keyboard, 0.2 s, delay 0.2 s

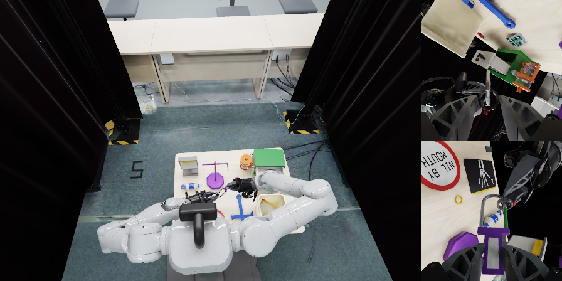R 89 1214 494, -81 57 11, -54 -81 21, 22. L 9 1229 452, 90 21 37, -43 47 77, 25. Camera 1414, -1 83 56, 100 2 0

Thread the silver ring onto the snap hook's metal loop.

R> x22 L> f1 x25
